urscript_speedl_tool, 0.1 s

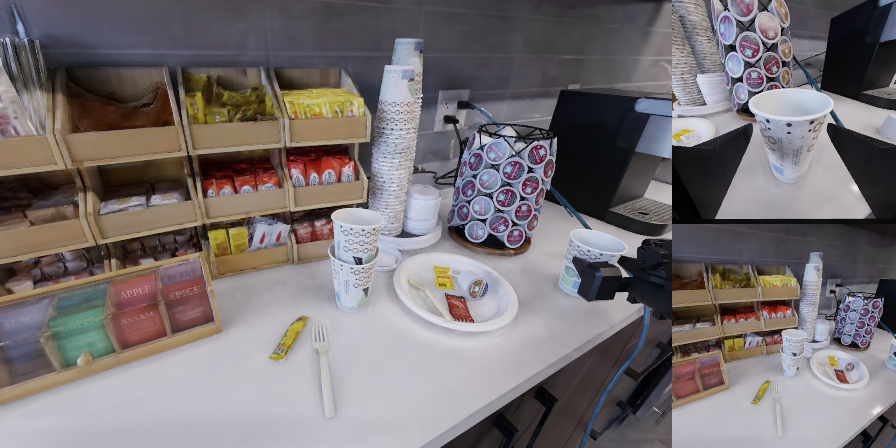R 492 333 495, -10 13 99, 99 2 10, 86. Camera 417, 1 47 88, 100 -2 0

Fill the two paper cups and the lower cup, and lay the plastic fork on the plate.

speedl(in_tool([0.016, 0.002, -0.054, 0.00, 0.00, 0.00]), a=5)
rq_move(1)
